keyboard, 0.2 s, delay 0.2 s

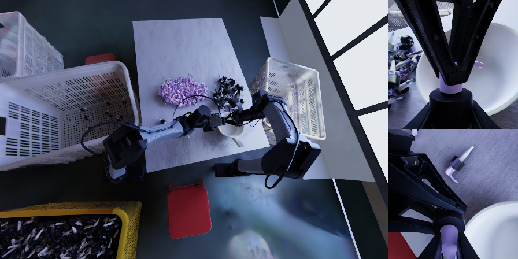R 228 596 240, -71 70 3, 54 51 66, 15. L 195 623 241, 85 46 24, 14 25 -96, 29. Camera 745, 9 95 29, 100 -9 0

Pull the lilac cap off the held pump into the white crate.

R> d2 r3 s1 x15 L> a2 f2 x29
